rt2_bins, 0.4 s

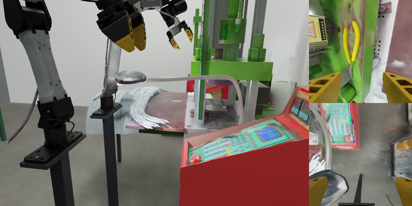R 269 -241 301, 46 2 -89, -1 -100 -2, 94. L 361 320 315, 53 -13 -84, -85 -5 -53, 56. Camera 398 -724 298, -17 95 -26, 98 17 0

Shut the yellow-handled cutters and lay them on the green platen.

0 128 128 128 128 128 128 0 128 128 128 129 127 127 103
